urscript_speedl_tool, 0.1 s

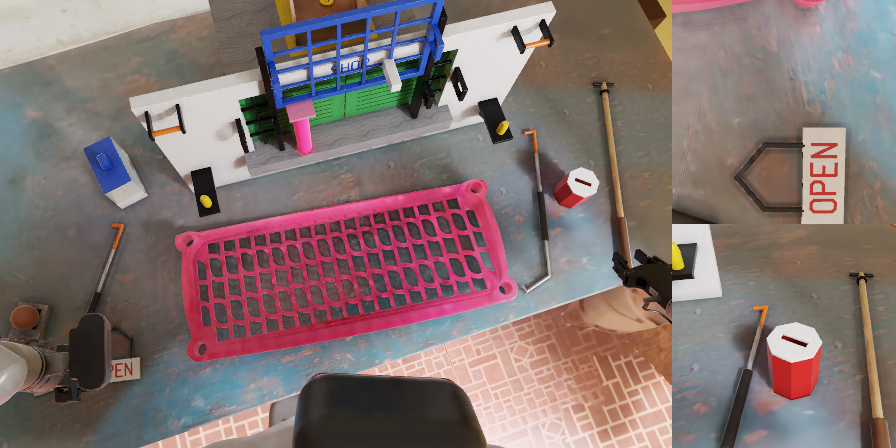R 518 896 207, -10 71 70, 99 1 13, 36. L -424 895 14, -11 99 -2, 13 0 -99, 47. Camera 992, 0 96 29, 100 0 0

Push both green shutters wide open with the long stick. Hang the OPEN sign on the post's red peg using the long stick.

speedl(in_tool([-0.091, 0.122, 0.019, -0.31, 0.14, 0.13]), a=5) # right
rq_move(111) # right
speedl(in_tool([0.000, 0.000, 0.000, 0.00, 0.00, 0.00]), a=5) # left
rq_move(65) # left
